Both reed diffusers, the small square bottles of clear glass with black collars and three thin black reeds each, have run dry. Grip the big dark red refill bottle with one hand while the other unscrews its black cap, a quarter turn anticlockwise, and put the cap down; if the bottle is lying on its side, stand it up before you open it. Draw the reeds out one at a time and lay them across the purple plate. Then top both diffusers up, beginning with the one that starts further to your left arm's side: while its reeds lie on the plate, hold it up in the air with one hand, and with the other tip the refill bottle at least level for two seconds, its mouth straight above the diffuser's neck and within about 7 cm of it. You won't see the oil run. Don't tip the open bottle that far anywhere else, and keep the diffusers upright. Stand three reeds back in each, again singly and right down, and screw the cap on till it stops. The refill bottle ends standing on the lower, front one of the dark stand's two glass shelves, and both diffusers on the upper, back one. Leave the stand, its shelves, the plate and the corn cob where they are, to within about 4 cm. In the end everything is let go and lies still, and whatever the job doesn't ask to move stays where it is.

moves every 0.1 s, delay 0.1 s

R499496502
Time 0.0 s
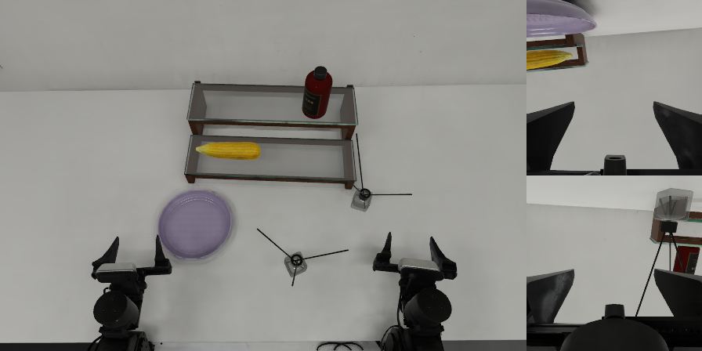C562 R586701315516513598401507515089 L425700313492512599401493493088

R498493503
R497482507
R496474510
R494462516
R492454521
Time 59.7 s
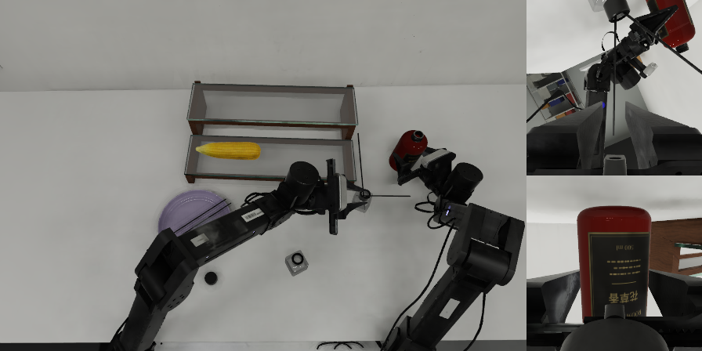C562 R598713382458519589409500458069 L561689332596525513499459591024

L512496500501501497500
L505499501
L501501501
L501502501
L501503501
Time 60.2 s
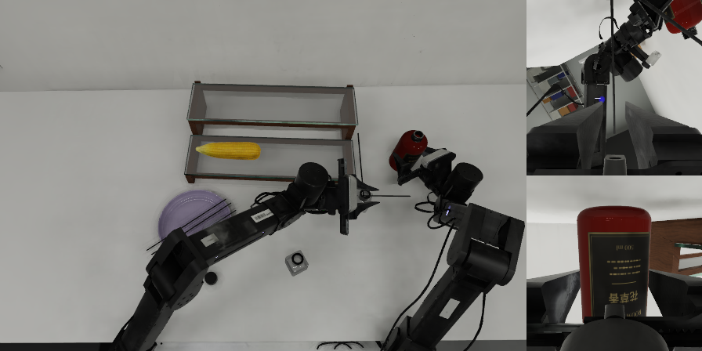C562 R598713382458519589409500458069 L566687332597521511499457590024

L501503501
L501502501
hold
hold
hold
L506501500
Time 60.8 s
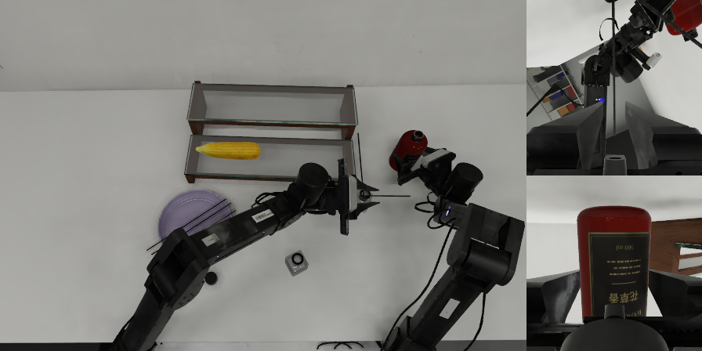C562 R598713382458519589409500458069 L566687332597521511499458591024

L512503501
L518505500
L521507501
L518507501
L513506501
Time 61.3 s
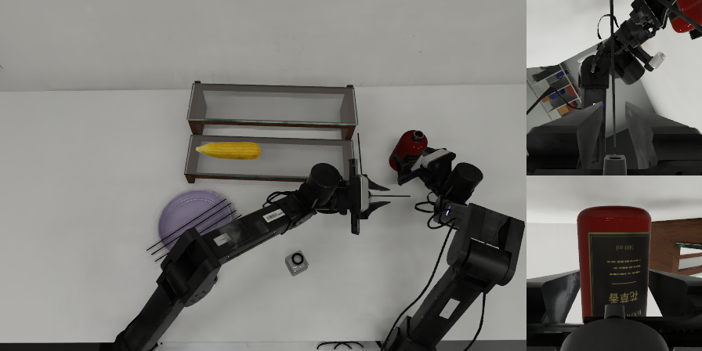C562 R598713382458519589409500458069 L573688332597520511499457590024

L506504501499500500477
L501502501499500500477
L500501500499500500489
hold
hold
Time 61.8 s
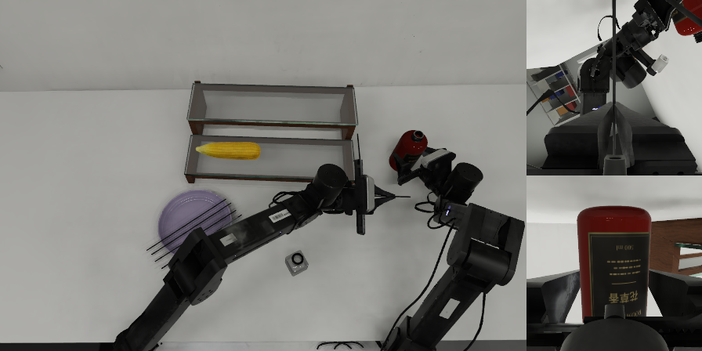C562 R598713382458519589409500458069 L576689333597520511498458591002

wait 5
L501493497
L502484495499500500499
L504474490498500499499
L506465487
L506464485
L506467486
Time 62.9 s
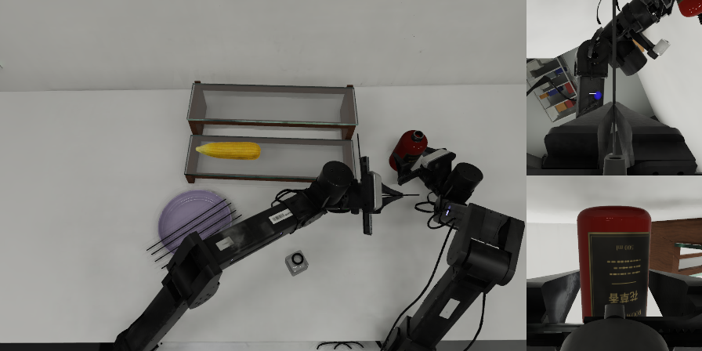C562 R598713382458519589409500458069 L578680329598519510498460591002

L506469486
L505470486
L490481492496497506499
L475493498493493512499
L453508508490489517499
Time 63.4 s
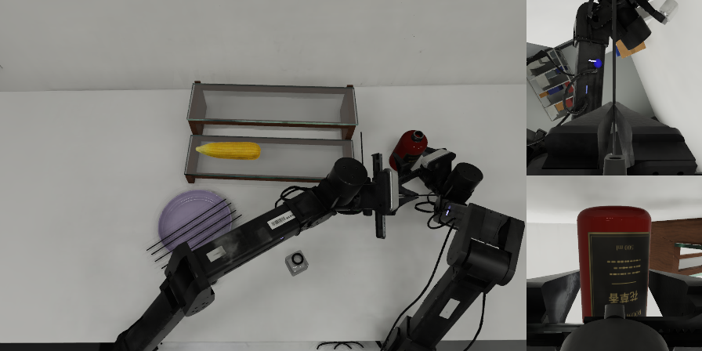C562 R598713382458519589409500458069 L578668323597523511499462593002

L439518513489488520499
L432524515489488521499
L431525515489487521499
L432526513489488520499
L432526511489489519499
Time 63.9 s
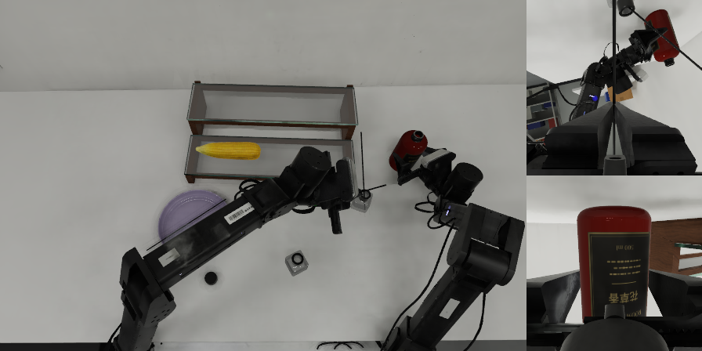C562 R598713382458519589409500458069 L550676329582553522489478597002

L431526511490489518499
L431526511490489518499
L431526510490489518499
L431526509491490518499
L431526508491490518499
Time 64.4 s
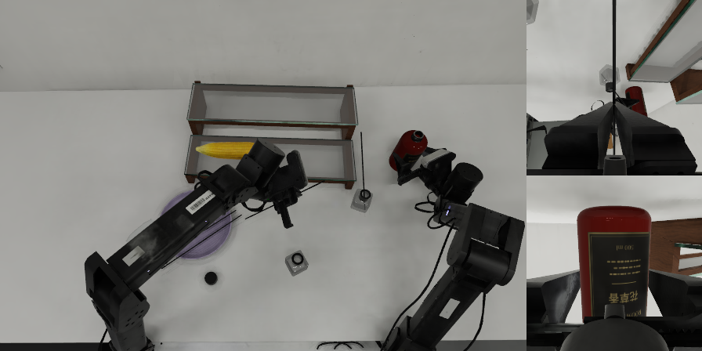C562 R598713382458519589409500458069 L518689334559578523474491596002

L431525508491490517499
L431526508490490517499
L432526507490490517499
L432527506490490518499
L432529505490491518499
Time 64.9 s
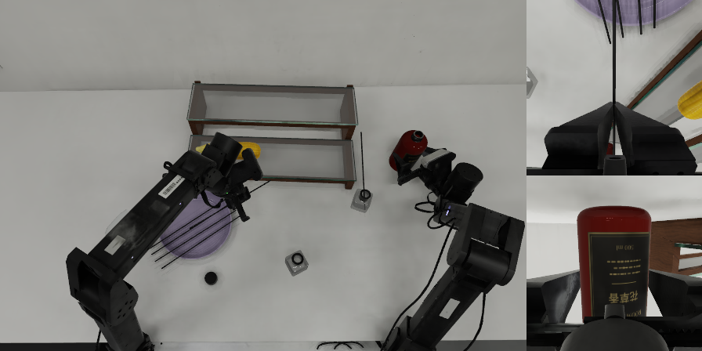C562 R598713382458519589409500458069 L486701338532593518457498590002

L433530505489491518499
L435530505489491517499
L448530503491492515499
L459529501492494512499
L478524499495497508499
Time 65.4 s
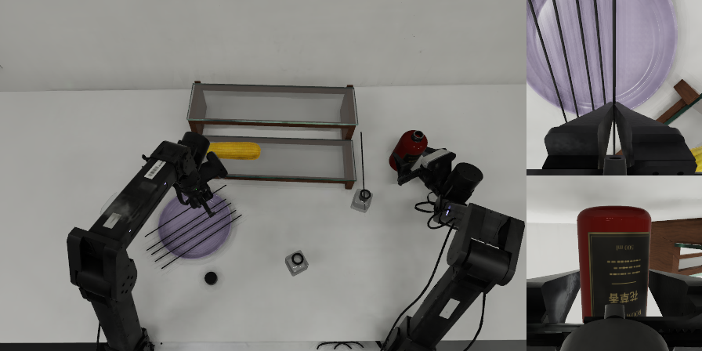C562 R598713382458519589409500458069 L457716340505600504443499582002

L489519498497498505499
L498514499
L500513499
L500507499500501500514
L500502499500501499514
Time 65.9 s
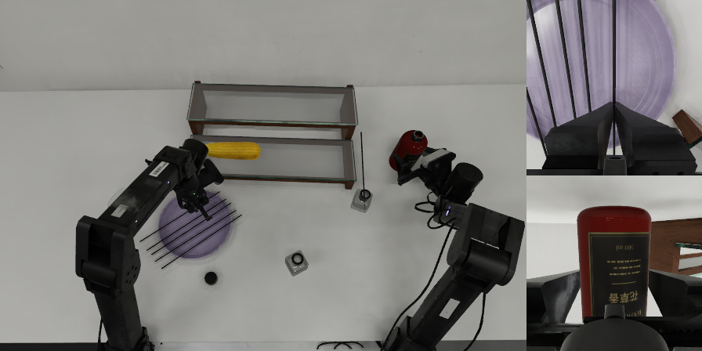C562 R598713382458519589409500458069 L453724340499600501441499581003

L500498499500501499511
L500498498
L501498498
L501498498
L501498498
L500499498
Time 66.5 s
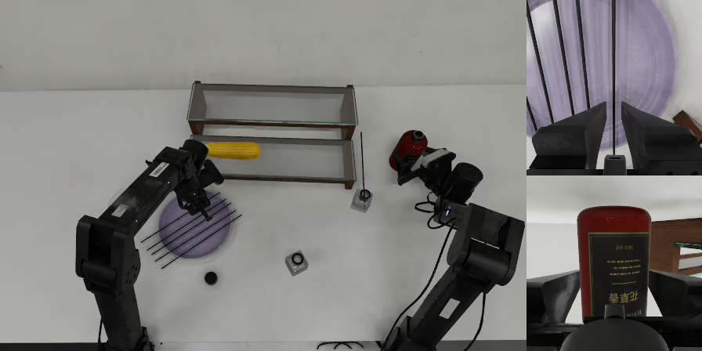C562 R598713382458519589409500458069 L453725340499600501441499580015

hold
hold
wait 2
L500491500
L500482500
L508475501502498496509
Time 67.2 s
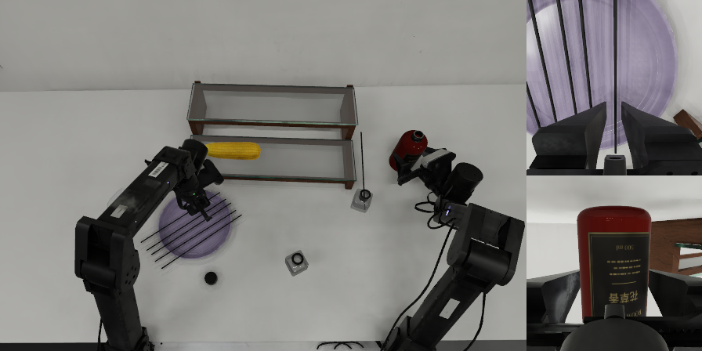C562 R598713382458519589409500458069 L453723340500600501441499581015

L516474500504496493509
L537475501508493486506
L554476503511490482500
L566478506513488478500
L569479509513487477500
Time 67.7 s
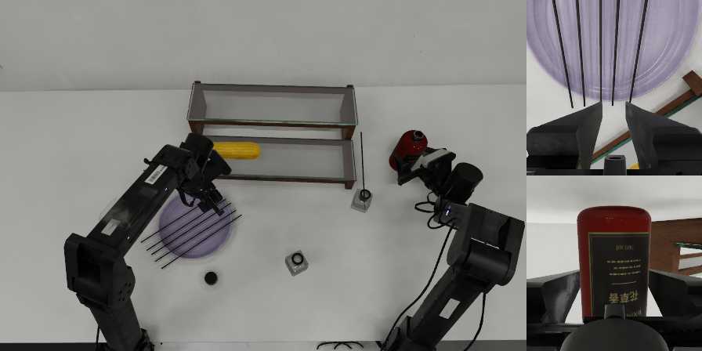C562 R598713382458519589409500458069 L467711340516598512435501576024

L570479510513487476500
L571478511513487476500
L572478512513487475500
L571478512514486475500
L570478512514486474500
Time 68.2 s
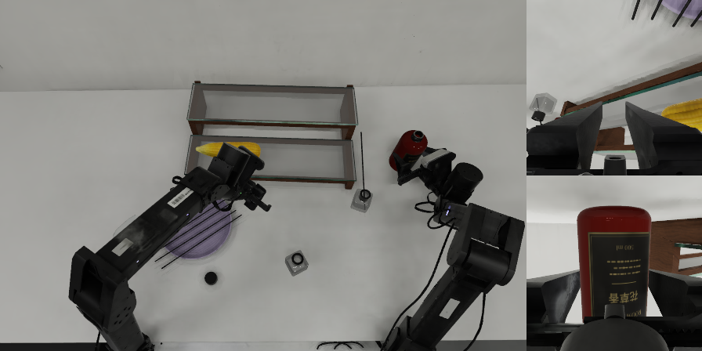C562 R598713382458519589409500458069 L500703343544582535425512565024

L570478513514486474500
L569479514514486474500
L567481512513486474500
L565481511513486474500
L564480510514486474500
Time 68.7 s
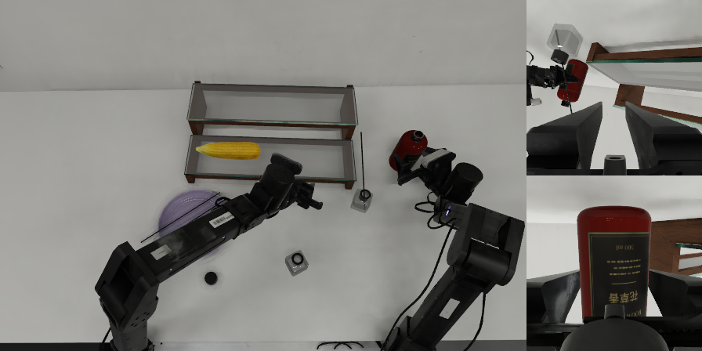C562 R598713382458519589409500458069 L532697347561554558422528556024

L559481509512487477500
L553482507510489479500
L536486506507492486500
L523491505505494491500
L510493505503496495500
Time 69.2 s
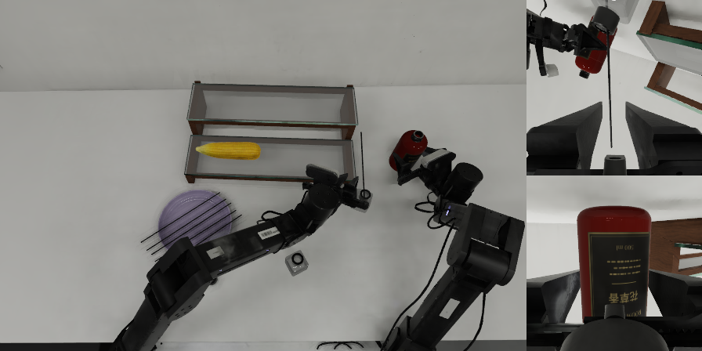C562 R598713382458519589409500458069 L556693349564527572425541551024

L503496504502497497500
L500497503
L500497503
L501498503
L500498503
L500498501
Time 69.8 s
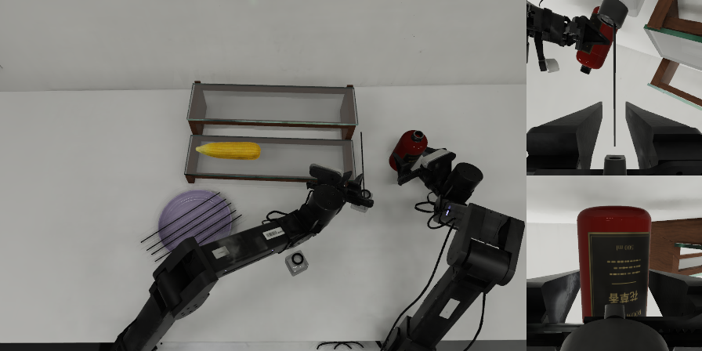C562 R598713382458519589409500458069 L558692350563524574425542551024

hold
hold
hold
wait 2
L504503504
L508505509
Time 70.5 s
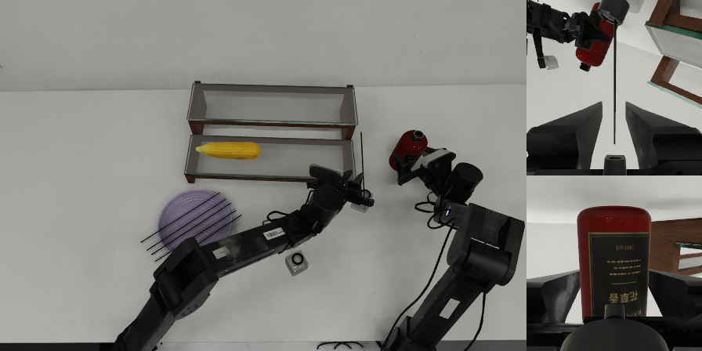C562 R598713382458519589409500458069 L558691350563523575425542550024

L512506515
L513507518
L510507515
L508506510
L504503505499501501476
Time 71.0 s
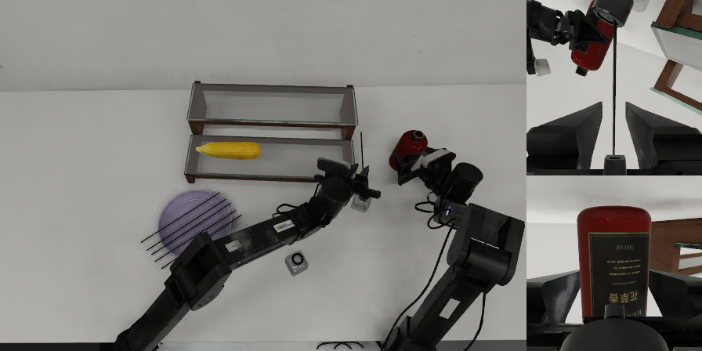C562 R598713382458519589409500458069 L563694357562523575424543550024

L501501503499501501476
L500501502499501501488
hold
hold
hold
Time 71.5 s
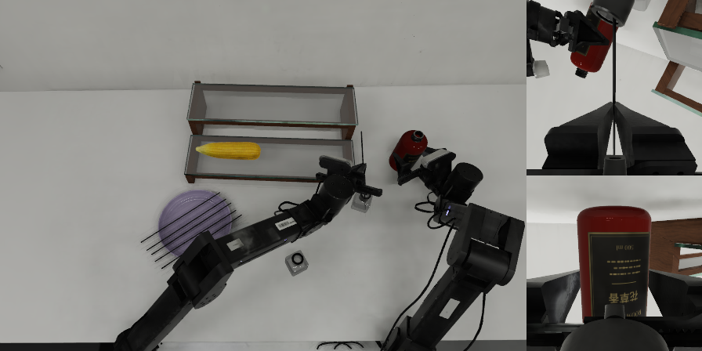C562 R598713382458519589409500458069 L564694357562524574425543550002

hold
hold
hold
hold
L498493503
L497484506501499500499
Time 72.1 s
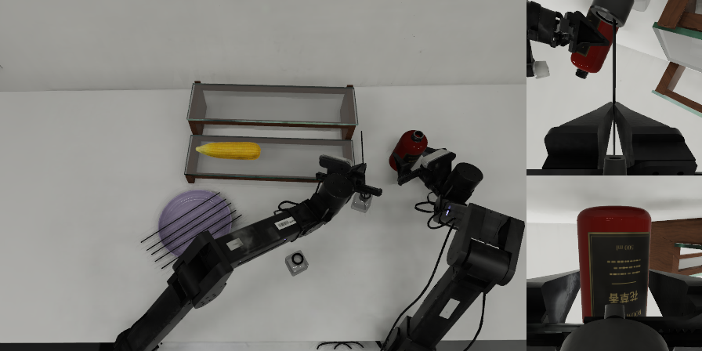C562 R598713382458519589409500458069 L564694358563524574425543550002

L495474510502500500499
L494466513503500500499
L494462513
L494463513
L494467512
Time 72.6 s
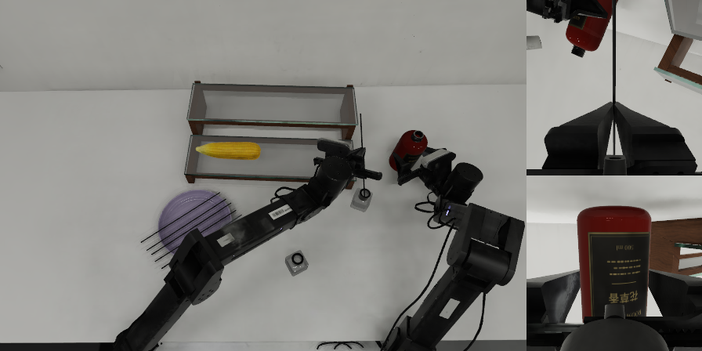C562 R598713382458519589409500458069 L562682364562523575424542550002

L494469512
L480485506496504509499
L466500499493507516499
L448512491490509521499
L437514488490510522499
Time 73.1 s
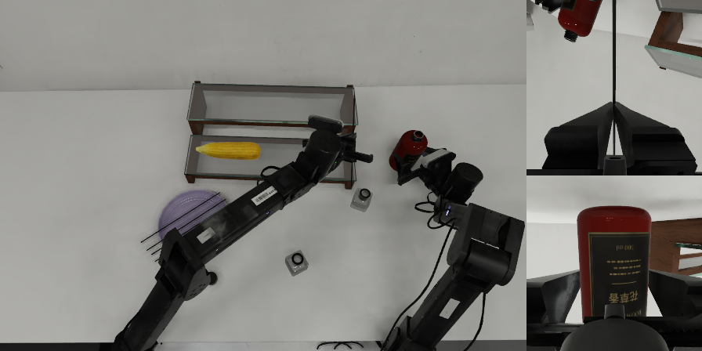C562 R598713382458519589409500458069 L552674366562535570422536551002

L434519485489511522499
L434521483490511522499
L435523481490511521499
L435522481490511520499
L435522481490511520499
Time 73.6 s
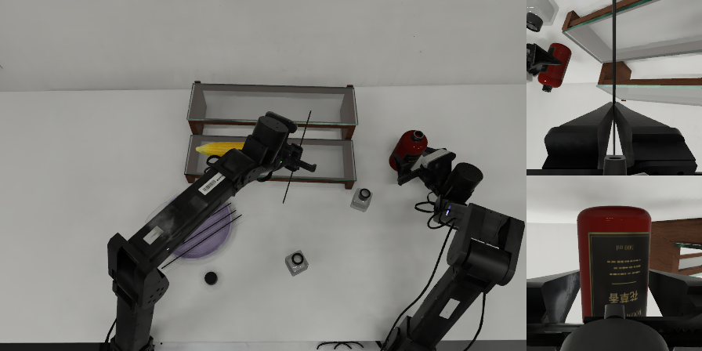C562 R598713382458519589409500458069 L519684360553566552420520557002

L434522481491512520499
L434523480491512519499
L435523480490512518499
L436523480490512518499
L435523480490512518499
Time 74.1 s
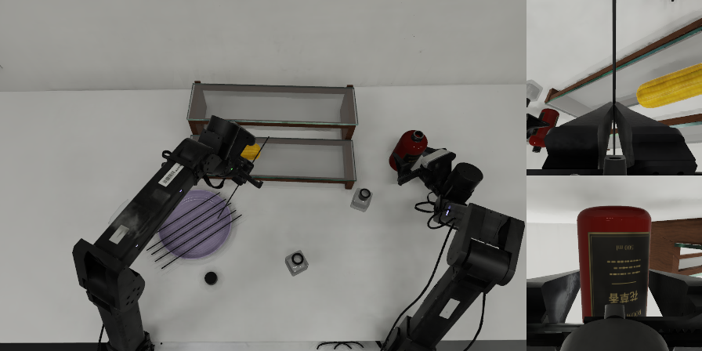C562 R598713382458519589409500458069 L487696352536588532425507565002

L435524480490512518499
L434525482490511518499
L437529484490511518499
L439530486489511518499
L453533489490510515499
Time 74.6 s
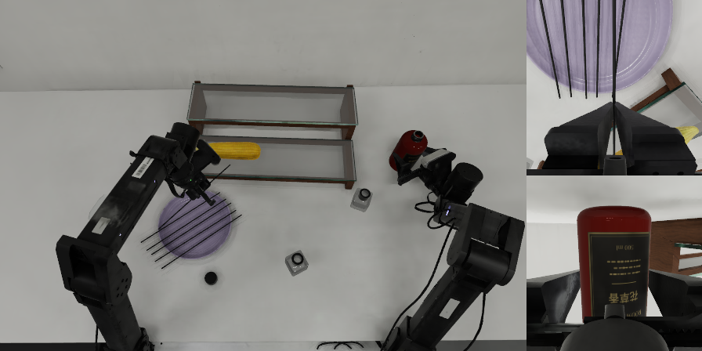C562 R598713382458519589409500458069 L457709344513599511434500575002

L465533492492508512499
L483527495496506507499
L493520499499504503499
L500514500
L501513500
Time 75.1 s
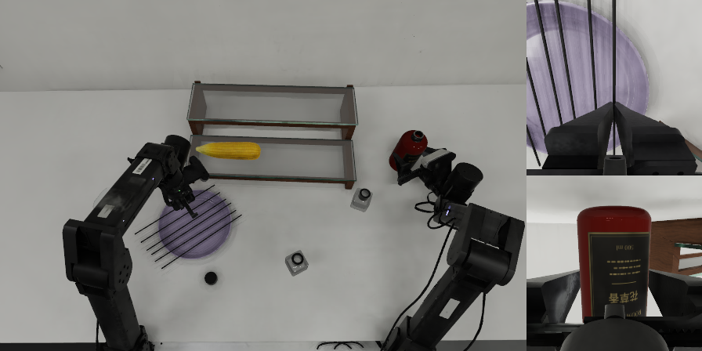C562 R598713382458519589409500458069 L444722341499600500441499580002

L501507500500500500514
L501502500500500500514
L501498499500500499511
L502498499
L502498499
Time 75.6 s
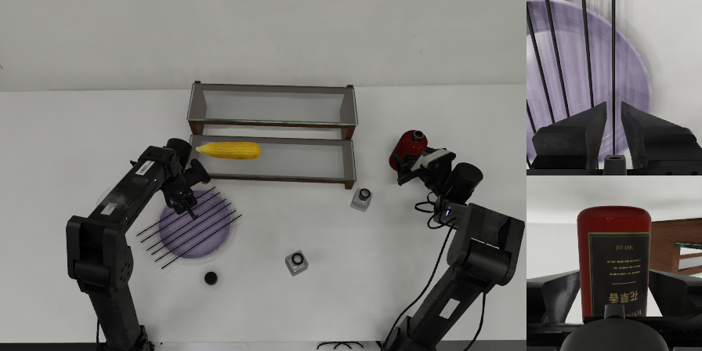C562 R598713382458519589409500458069 L444725341498600500441499581015

L502498499
L502498499
L502498499
hold
hold
hold
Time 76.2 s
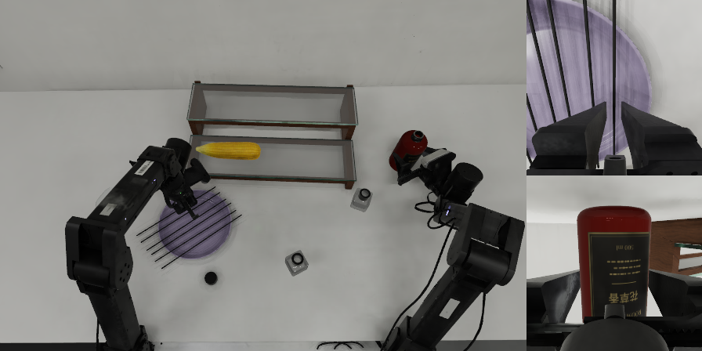C562 R598713382458519589409500458069 L444725341500600500441499581015

hold
L500492499
L500484500
L505478497502501497540
L509477492504501494540
L523481483508501488540
L533486477511501483524
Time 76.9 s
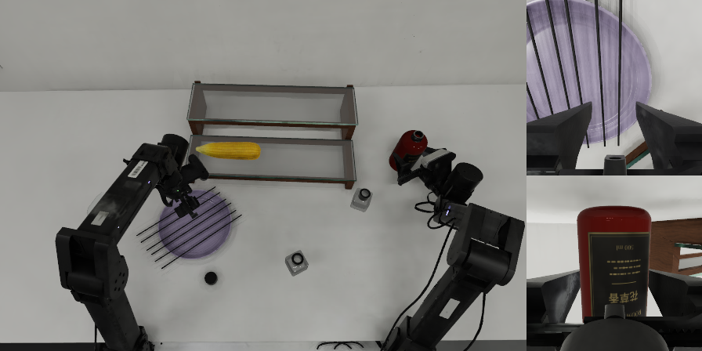C562 R598713382458519589409500458069 L447717339505600505442499581054

L543492475513501479512
L545495477514501478500
L547498476515501478500
L547498477515501477500
L546498478515501477500
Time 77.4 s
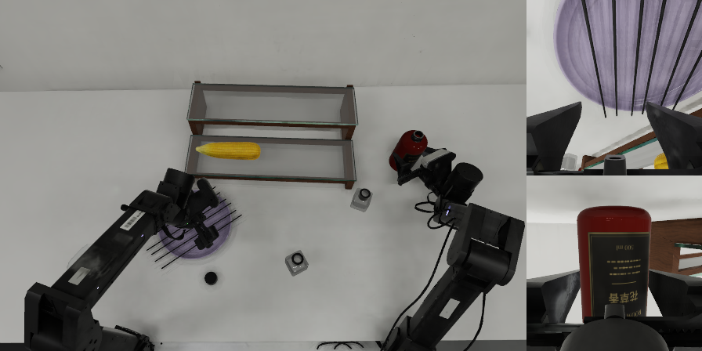C562 R598713382458519589409500458069 L466715324535591523445500583072

L544497480514501478500
L540497482513501479500
L538497483513500480500
L535497484512500481500
L532495486511500481500
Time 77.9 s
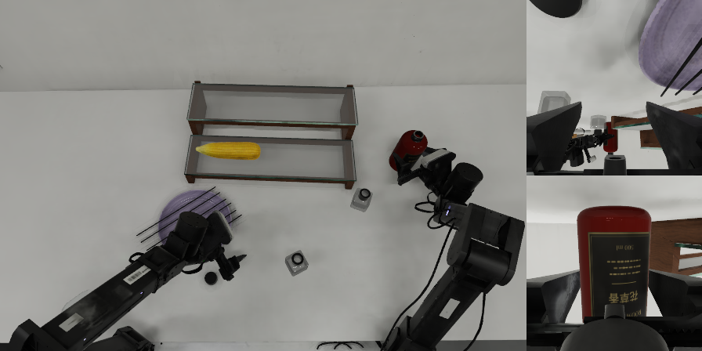C562 R598713382458519589409500458069 L485717312561571536449501586072

L529495489510499483500
L527494489510499483500
L526494490510499484500
L524494490509499485500
L524493491509499486500
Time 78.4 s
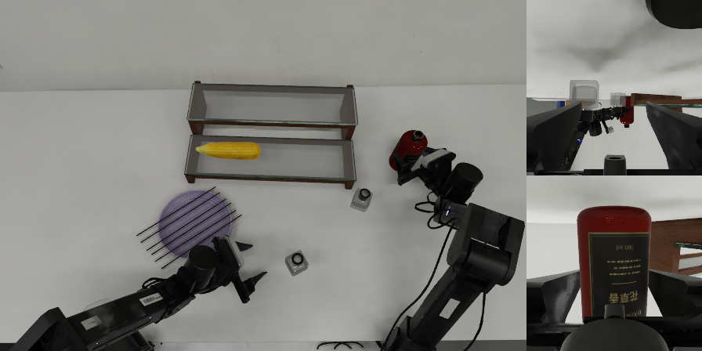C562 R598713382458519589409500458069 L498719303576551540452502588072

L524493491508498486500
L523493493507498487500
L522492494506498489500
L518492497505497491500
L514493498504497494500
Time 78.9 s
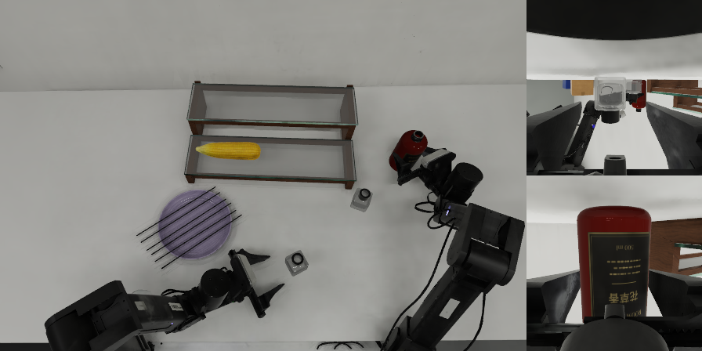C562 R598713382458519589409500458069 L508721297583536542454501589072

L508493502503497495500
L503494504502498497500
L500495504501498498500
L499495504
L499497504
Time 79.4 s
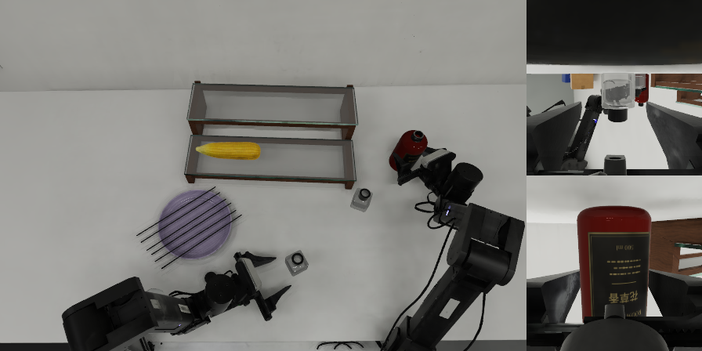C562 R598713382458519589409500458069 L512720296584532544454501589072

L499498503
L499498503
L500497502
L500498501
hold
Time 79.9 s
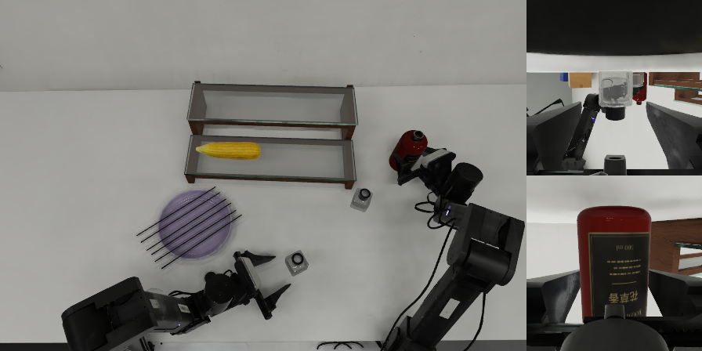C562 R598713382458519589409500458069 L511719297584531545452501588072

hold
hold
R500491500 L506502503
R500482500 L513504506
R500465500 L521507510
R500451501 L526508513
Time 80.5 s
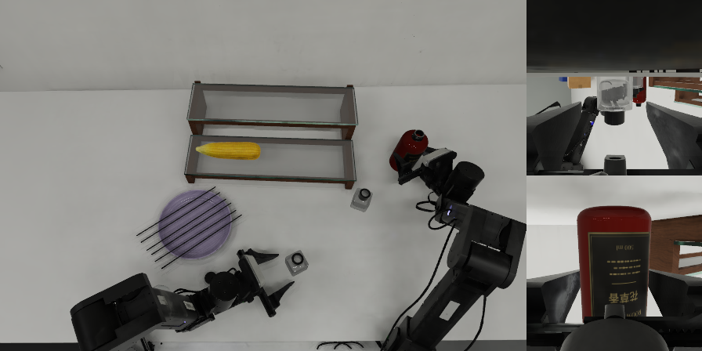C562 R598711382459521589409498458069 L515720299584531545452501588072

R495446498503498499490 L524508512
R491449494503497499490 L520506509
R470461481500495500490 L510504504500500500460
R452468470499492501490 L503502501500500500460
R439473464500490502490 L500501500500500500460
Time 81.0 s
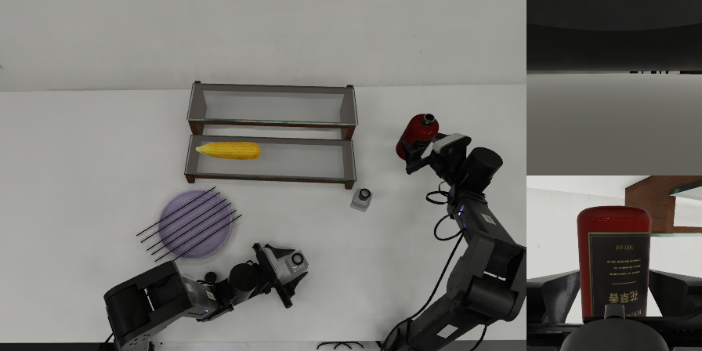C562 R593690377457520588410500456069 L523723303584531545452501588052

R441476462500491502490 L500501499500500500460
R445479462503492498490 L500501499500500500460
R448481463506493494490 L500501499500500500460
R450488463500492502490
R451492462493491510490
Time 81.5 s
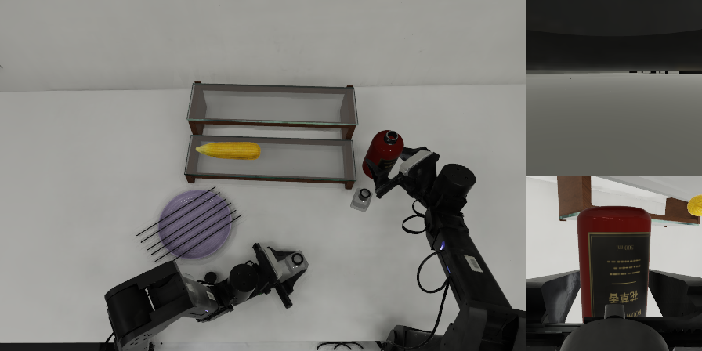C562 R565681358445520581418502443069 L523723303584530546452501588045

R455494463496492506490 L500496499
R457493464503493497490 L500491500
R469492474512496487490 L501481500
R479492483518498482490 L502472501
R486493488521500479490 L503464509501502499490
